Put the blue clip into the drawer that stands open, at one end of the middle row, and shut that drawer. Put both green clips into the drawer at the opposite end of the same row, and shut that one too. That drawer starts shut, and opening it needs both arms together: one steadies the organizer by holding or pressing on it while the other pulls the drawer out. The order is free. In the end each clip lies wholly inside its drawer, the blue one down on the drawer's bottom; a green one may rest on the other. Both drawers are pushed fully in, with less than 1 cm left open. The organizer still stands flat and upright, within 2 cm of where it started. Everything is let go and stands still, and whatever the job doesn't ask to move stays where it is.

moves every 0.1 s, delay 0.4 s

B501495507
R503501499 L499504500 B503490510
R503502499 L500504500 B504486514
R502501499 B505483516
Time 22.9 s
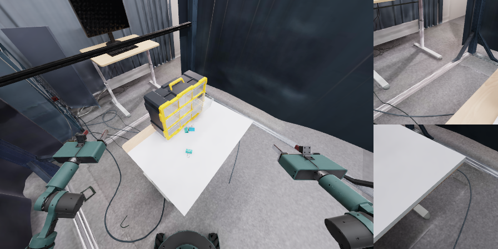C551 R605617314499545589600502500086e617630191 L399618335500515599600498500086e401634195 E500551

R502501499 L500502500 B506482516
R502501499 L499502500 B506482517
B506482517
B506482517
B506482517
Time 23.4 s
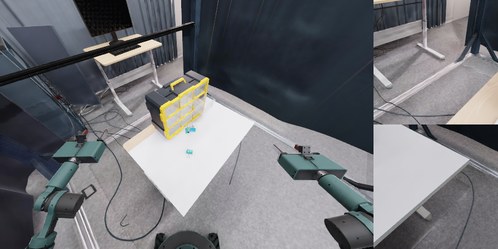C551 R605617314498545590600502501086e617630192 L399618334499515599600498501086e402634194 E500551

B506482517
B506482517
B506482517
B506482517
B506482517
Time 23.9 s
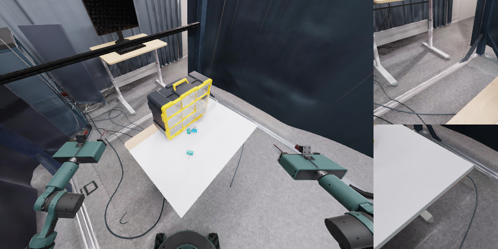C551 R602617315500545590600502500086e612629192 L395618337500515599600498500086e396633197 E500551

B506482517
B506482517
B506482517
B506482517
B506482517
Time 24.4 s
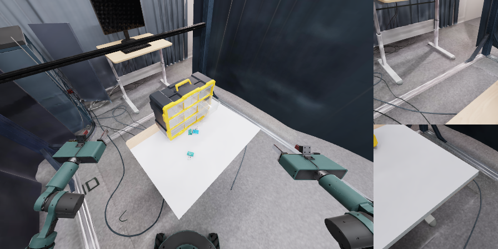C551 R605614315499545590600502500086e617626192 L399614336500515599600498501086e401630196 E500551

B506482517
B506482517
B506482517
B506482517
B506482517
